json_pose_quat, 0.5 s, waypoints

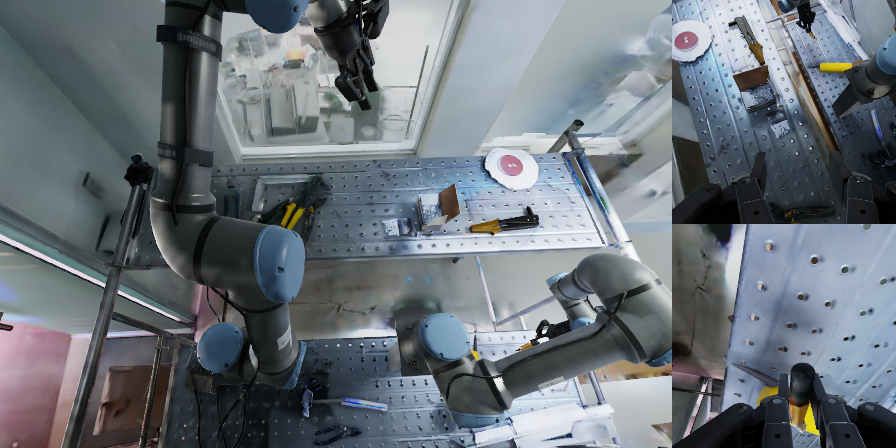R 27 -793 160, -13 42 -90, -96 -29 1, 18. L 430 -96 1038, -16 -44 -88, -94 34 0, 50. Camera -117 -4 1531, 46 -2 -89, -4 -100 0
{"right": {"position": [0.027, -0.793, 0.160], "rotation": [0.131, -0.782, 0.582, 0.184], "gripper": 0.018}, "left": {"position": [0.430, -0.096, 1.038], "rotation": [0.197, 0.555, -0.796, 0.139], "gripper": 0.050}}

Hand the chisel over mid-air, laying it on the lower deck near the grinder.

{"right": {"position": [-0.025, -0.753, 0.046], "rotation": [0.131, -0.818, 0.522, 0.205], "gripper": 0.000}}
